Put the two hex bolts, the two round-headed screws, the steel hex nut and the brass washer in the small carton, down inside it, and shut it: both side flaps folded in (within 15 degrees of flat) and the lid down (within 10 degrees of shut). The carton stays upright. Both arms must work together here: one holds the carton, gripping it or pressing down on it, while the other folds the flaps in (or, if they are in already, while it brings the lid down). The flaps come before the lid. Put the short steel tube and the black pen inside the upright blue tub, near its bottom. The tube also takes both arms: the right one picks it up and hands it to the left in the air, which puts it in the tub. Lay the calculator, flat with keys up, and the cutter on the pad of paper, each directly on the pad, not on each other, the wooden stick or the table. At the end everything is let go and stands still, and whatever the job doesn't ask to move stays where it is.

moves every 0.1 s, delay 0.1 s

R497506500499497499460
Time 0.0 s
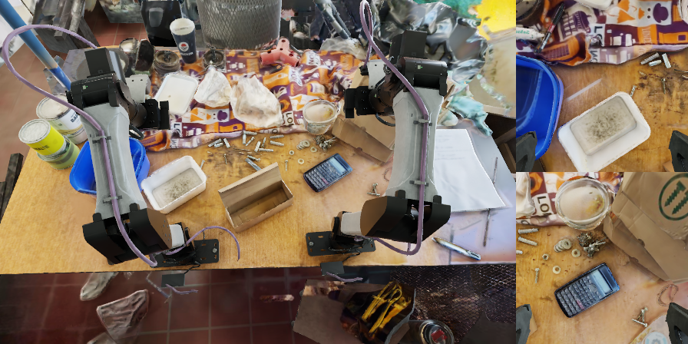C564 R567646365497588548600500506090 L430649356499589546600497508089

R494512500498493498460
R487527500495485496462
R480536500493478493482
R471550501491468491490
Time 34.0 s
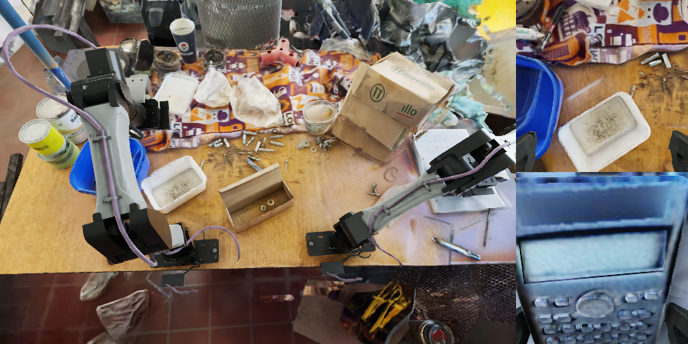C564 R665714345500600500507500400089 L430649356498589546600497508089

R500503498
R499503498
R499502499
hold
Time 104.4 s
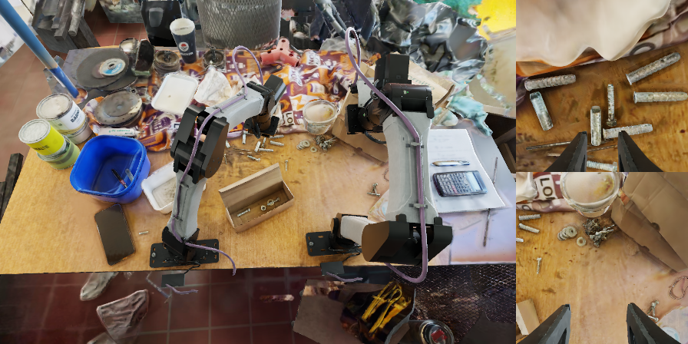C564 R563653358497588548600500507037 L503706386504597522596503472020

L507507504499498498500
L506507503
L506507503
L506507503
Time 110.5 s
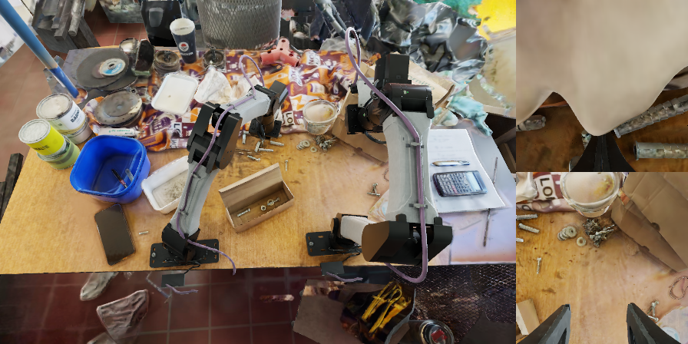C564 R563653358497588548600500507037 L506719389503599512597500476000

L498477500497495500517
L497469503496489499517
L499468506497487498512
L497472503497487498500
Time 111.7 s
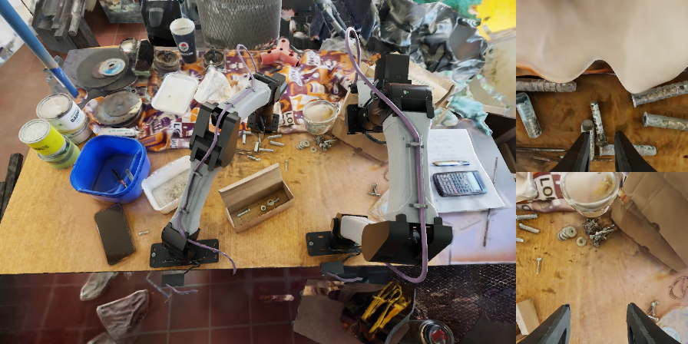C564 R563653358497588548600500507037 L503712387497600503599503488016

L505490506503499496500
L504490505503500497500
L503491504503500498500
L502492503
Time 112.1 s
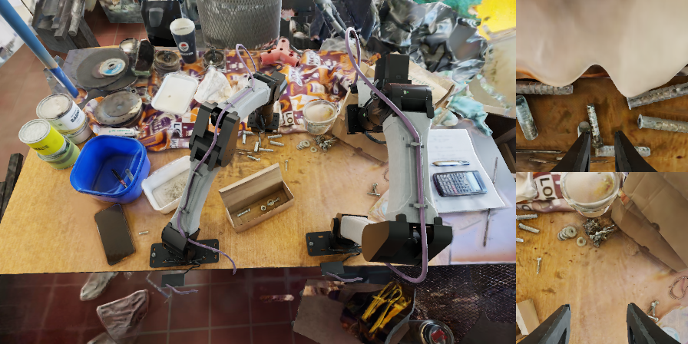C564 R563653358497588548600500507037 L504712388499600503599501489016

L502492502
L501494501
L501496500
hold
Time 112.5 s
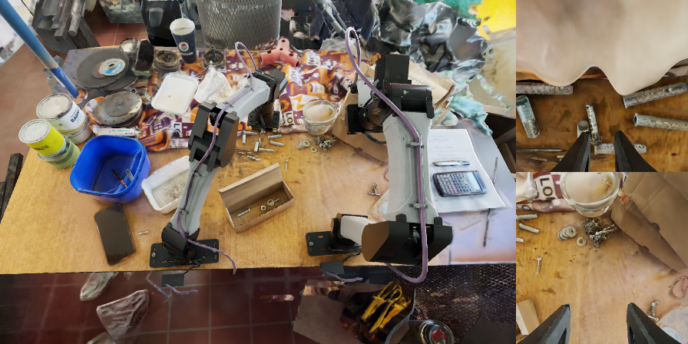C564 R563653358497588548600500507037 L504710389500600505599500489016

hold
L500502499
L500502499
L499502499
L499502499
L499502499
L500502499
L500502499
L499502499
L497504499499496500500
L494506498499492500500
L492509497499489500500
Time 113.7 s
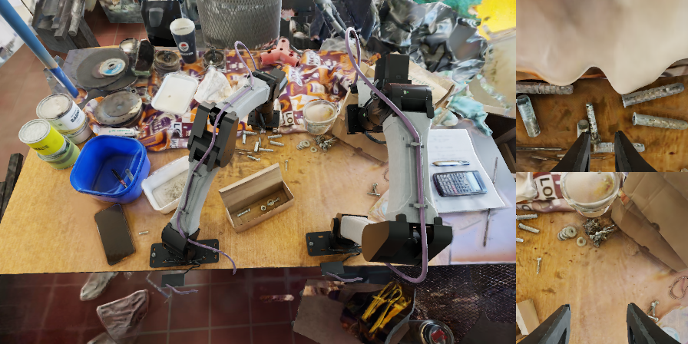C564 R563653358497588548600500507037 L504710389501600506600500491016

L490512496499487500500
L491512499500489500500
L494513501501493500500
L497514503502496500500
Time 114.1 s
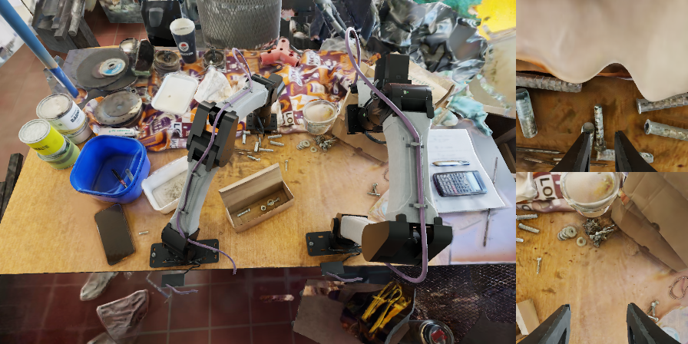C564 R563653358497588548600500507037 L502714388499600504600501500016

L498516502
L499516502
L498515502
L498513501
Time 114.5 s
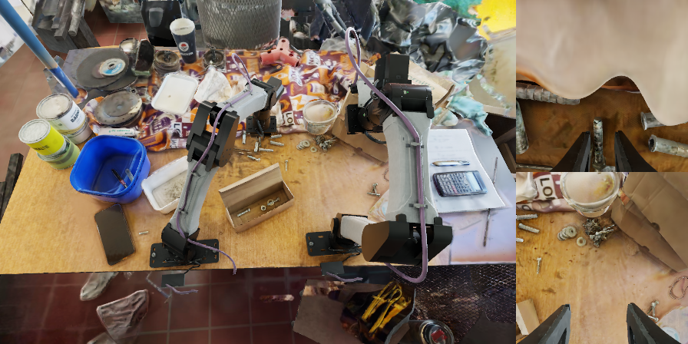C564 R563653358497588548600500507037 L502717388500600506600500502016

L497513500
L496511498
L496510498
L496510497497499501500
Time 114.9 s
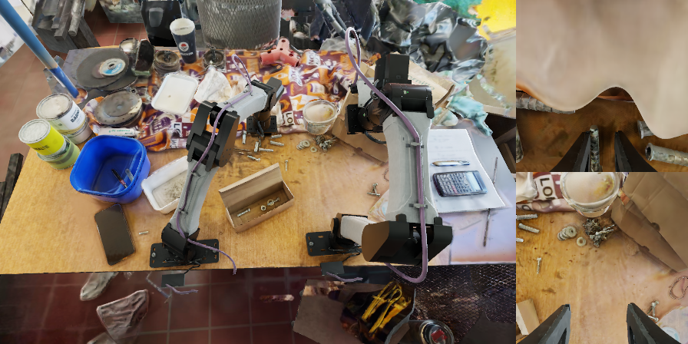C564 R563653358497588548600500507037 L503718389501600508600499502016

L496510497497499501500
L496510497497499502495
L496510497497499502495
L496510497498499501493
L497509497498500501494
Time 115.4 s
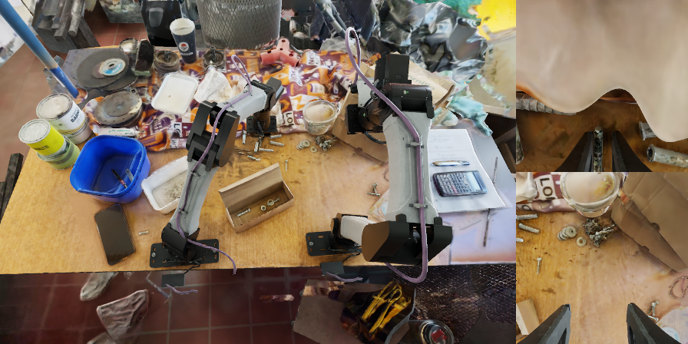C564 R563653358497588548600500507037 L502718389501600507600499503011

L497507497498500501495
L498505498499500501495
L499505498499500501495
L498505498499500501495
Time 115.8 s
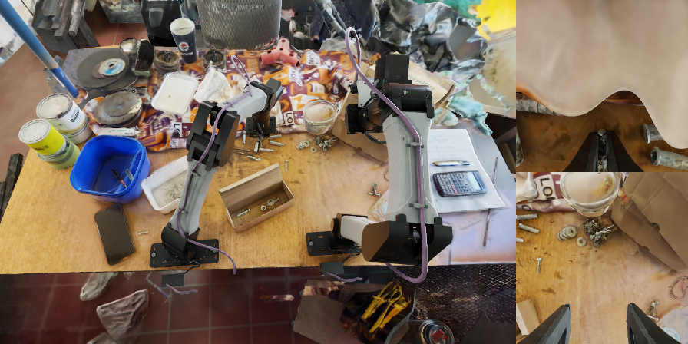C564 R563653358497588548600500507037 L502719389501600507600499503006

L498505498499500501506
L499505498
L498505498
L499505498
L499505498
L499505498
L499505498
L499504498
L499505498
L499504498
L499505498
L499505498
L499504498
L500499499
L502494499
L502484499499503501500
L502474499500506501500
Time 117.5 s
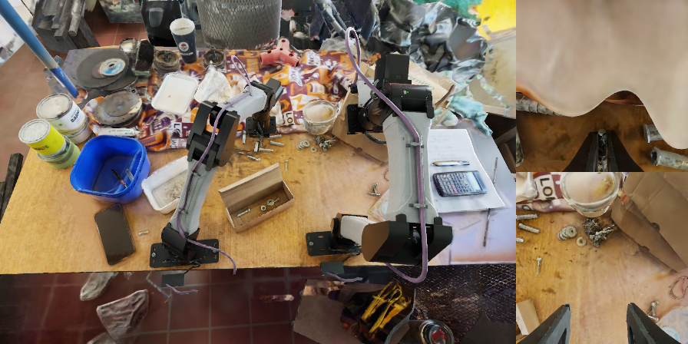C564 R563653358497588548600500507037 L502719389501600506600499503006

L501456496501511501500
L501438494503516500500
L505422480506523499500
L508408466509529498500
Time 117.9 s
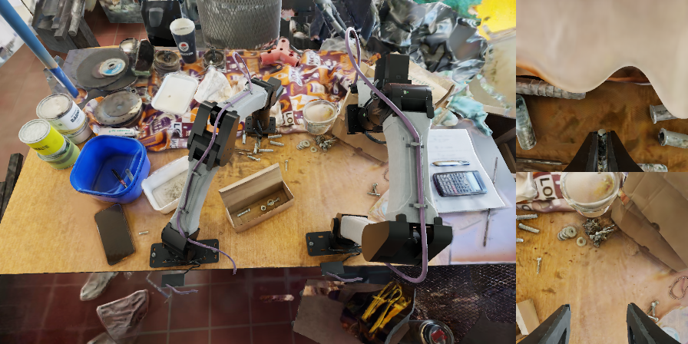C564 R563653358497588548600500507037 L500716386498600501600502495006

L512402448511532497500
L516406437511534497500
L516423429510534497500
L513436426509533498500
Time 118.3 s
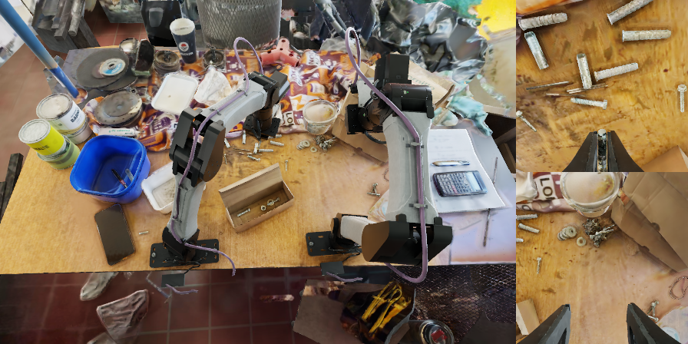C564 R563653358497588548600500507037 L503694370500600507594502467006

L511454423508532498500
L512464423508531498500
L512477428509530497500
L512485437509528495500
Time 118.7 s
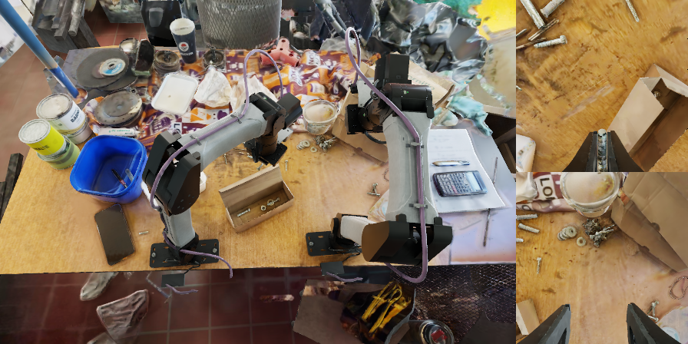C564 R563653358497588548600500507037 L505685344501600509579504439006

L511500456509525494500
L511510472510522493500
L512522489510521492500
L514528500510520491500
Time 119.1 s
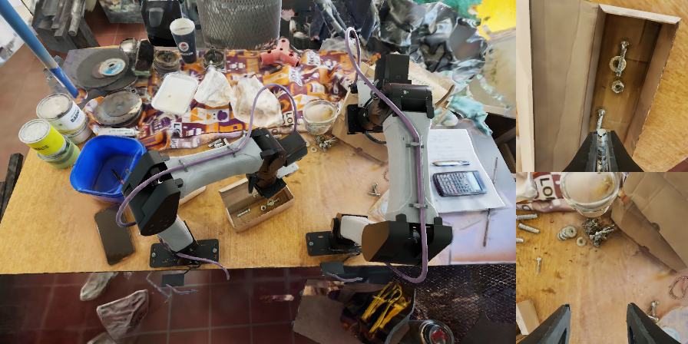C564 R563653358497588548600500507037 L503692326500600509561507421006

L517526507510515489500
L521522510509511488500
L523518511509507489500
L523517510508505490500
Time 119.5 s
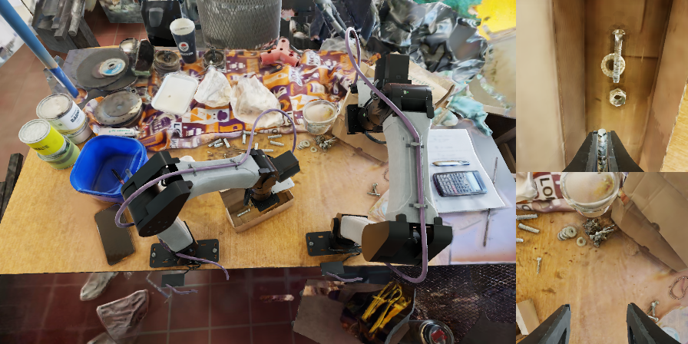C564 R563653358497588548600500507037 L501707324501599510551508414006

L522511510507504490500
L521506510506503490500
L521500511506503491500
L520498510506503491500
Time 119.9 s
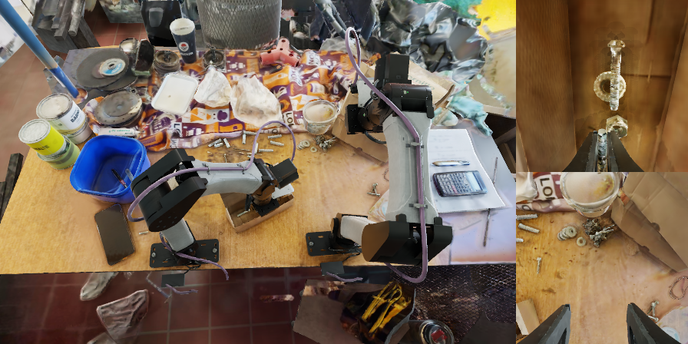C564 R563653358497588548600500507037 L502716324503599511550508414006

L518493509505503492500
L517492508505503492500
L517492508505503492514
L517492508505503492509
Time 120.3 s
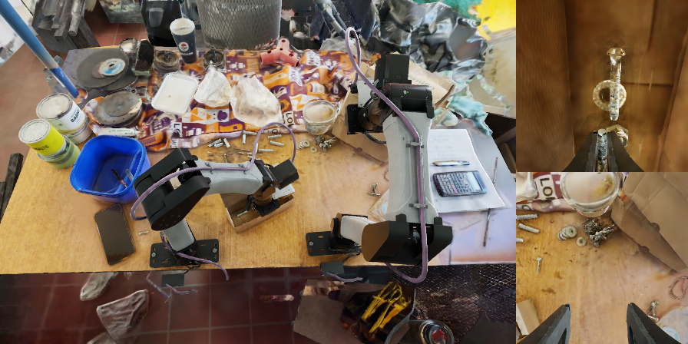C564 R563653358497588548600500507037 L503717325503599512550509414008

L517492507504503492505
L519492505503503492500
L519492505503503492500
L518492505503503492500
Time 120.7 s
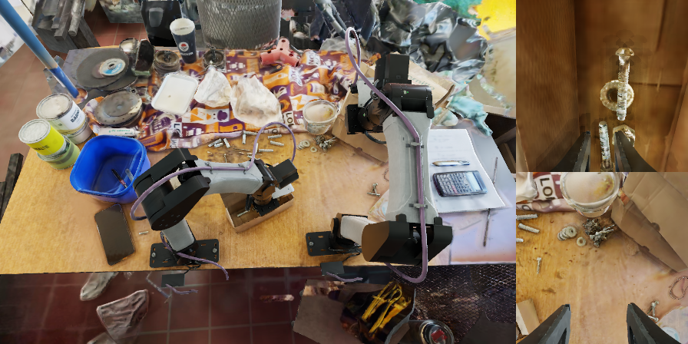C564 R563653358497588548600500507037 L502716326503599514550511414015

L518492505503503492500
L519492505503503492500
L518492505503503492500
L518492505503502492500
L518492505503503492500
L518492505503503492500
L519492505503502492500
L518492505503502492500
L519492505503502492500
L518492505503503492500
L518492505503503492500
L519492505503502492500
L519492505503502492500
L518492505503502492500
L518486504503503492500
L517480503503503492500
L516465500503502492500
L514450498503502492500
L514430498503492491500
L513417498503482490500
L509416499501466490500
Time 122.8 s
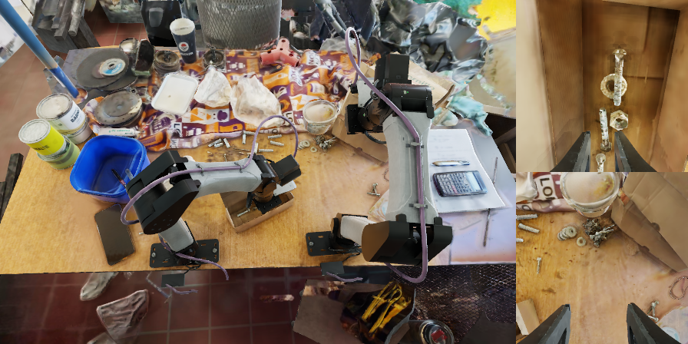C564 R563653358497588548600500507037 L504707326505599515552510415015

L502420498498455492500
L494434508496446494505
L489445518496442494505
L483466534495440495500
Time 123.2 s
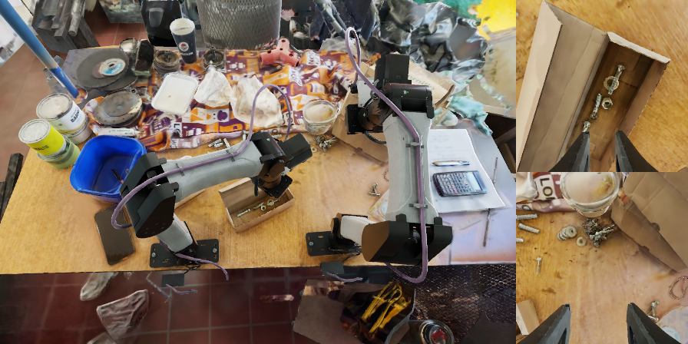C564 R563653358497588548600500507037 L508687329506598516582505444018

L480479544494440496500
L483489548495441495500
L489494548497442493500
L494503542499443492500
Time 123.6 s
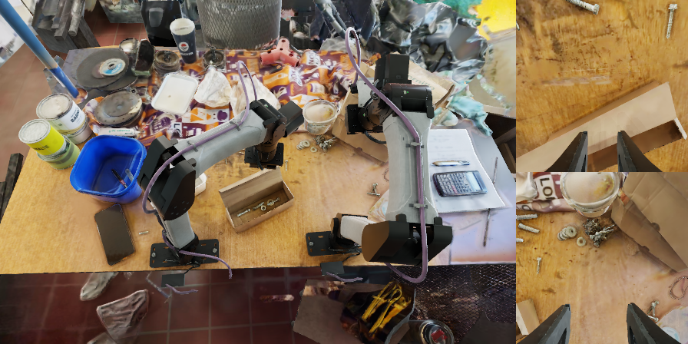C564 R563653358497588548600500507037 L502686345495599510600505502019

L498511539499443492500
L502519534500445491500
L507522534502447491500
L509519530504453491500
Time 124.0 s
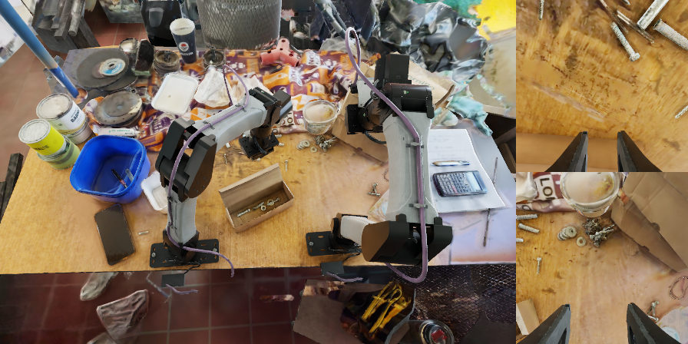C564 R563653358497588548600500507037 L498697357491600501583507555019

L511516529504457492500
L511510526505464492500
L511505523505469493500
L512497520505477493500
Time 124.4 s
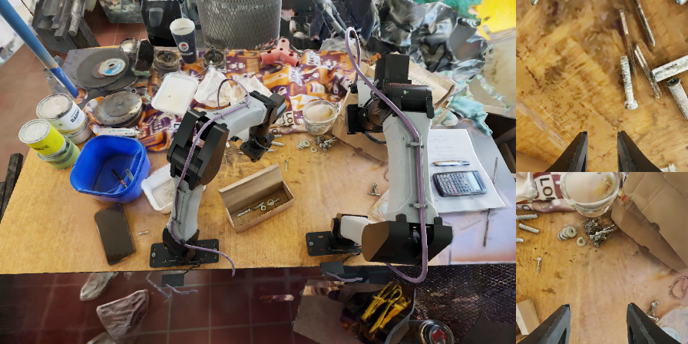C564 R563653358497588548600500507037 L498708363491600497554507584019

L512491517505483493500
L511486514505490493500
L510483511505494494500
L510481509505497495500
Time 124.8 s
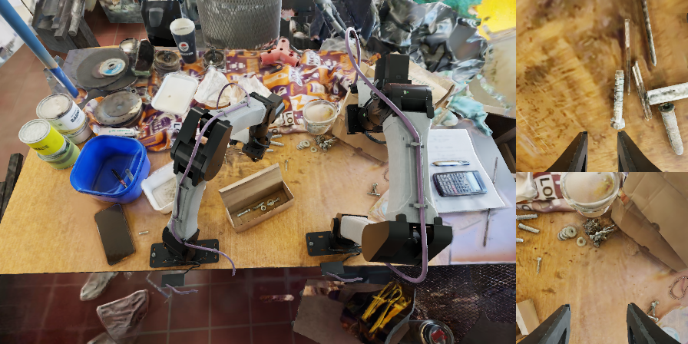C564 R563653358497588548600500507037 L498712366493600496540506592019

L510481508504498495500
L509481507504499495500
L509481507504500495500
L507483506504500496500
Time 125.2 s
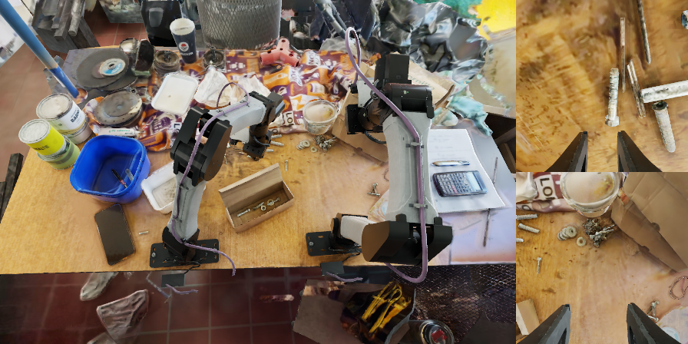C564 R563653358497588548600500507037 L499711367495600497538504593019

L505486503503500497500
L503488501
L502489501
L501492500
